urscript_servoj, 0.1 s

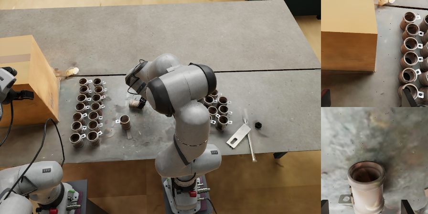R joints 2 9 16 -144 60 160 74, 475 -134 80, 16 39 -91, -92 38 0, 88. L joints 6 -63 7 -161 2 125 7, 346 370 383, 46 1 -89, 3 -100 1, 88. Camera -279 -165 1193, 53 -6 -84, -12 -99 0
servoj([0.0356, 0.1623, 0.2741, -2.5165, 1.0411, 2.8005, 1.2839]) # right
rq_move(1) # right
servoj([0.0999, -1.0983, 0.1177, -2.8114, 0.0372, 2.1875, 0.1227]) # left
rq_move(0) # left

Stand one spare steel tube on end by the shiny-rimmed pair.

servoj([0.0122, 0.2785, 0.3202, -2.4559, 1.2316, 2.8490, 1.0786]) # right
